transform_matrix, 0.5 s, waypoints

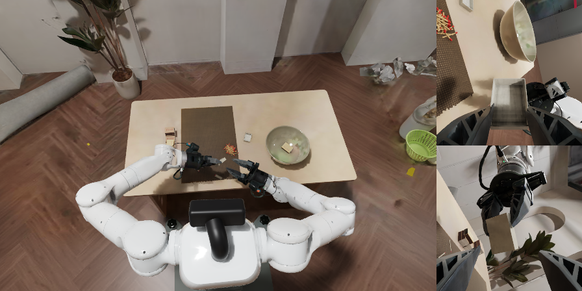R 398 -69 154, 40 89 20, 25 -31 92, 61. L 401 -3 160, 7 -90 -42, -22 -43 88, 32. Camera -118 -1 1262, 49 -1 -87, -3 -100 -1
right matrix: -0.882 0.246 0.401 0.398 0.320 -0.312 0.895 -0.069 0.345 0.918 0.196 0.154; gripper: 0.061
left matrix: 0.972 -0.225 0.066 0.401 -0.038 -0.427 -0.903 -0.003 0.231 0.876 -0.424 0.160; gripper: 0.032

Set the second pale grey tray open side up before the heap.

right matrix: -0.652 0.504 0.567 0.401 0.397 -0.411 0.821 -0.086 0.646 0.760 0.068 0.121; gripper: 0.063
left matrix: 0.857 -0.481 0.185 0.418 -0.159 -0.587 -0.794 -0.027 0.490 0.651 -0.580 0.119; gripper: 0.029
